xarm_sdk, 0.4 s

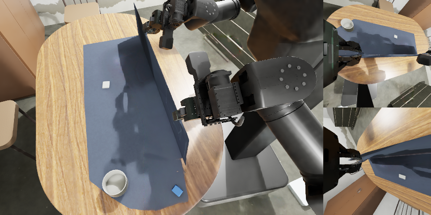R 320 -403 249, 40 -62 -67, 89 10 44, 9. L 272 92 244, 16 -42 -89, -99 -10 -13, 9. Camera 390 397 749, -10 -57 -82, -99 17 1
right.set_servo_cartesian([319.7, -403.3, 249.3, 147.0, 36.7, 75.1])
right.set_gripper_position(84)
left.set_servo_cartesian([271.9, 91.9, 243.6, -171.6, -25.6, -87.8])
left.set_gripper_position(83)

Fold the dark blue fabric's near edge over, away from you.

right.set_servo_cartesian([384.8, -397.0, 242.5, 148.2, 32.8, 77.6])
right.set_gripper_position(0)
left.set_servo_cartesian([333.4, 98.4, 233.6, -172.1, -22.7, -87.3])
left.set_gripper_position(0)
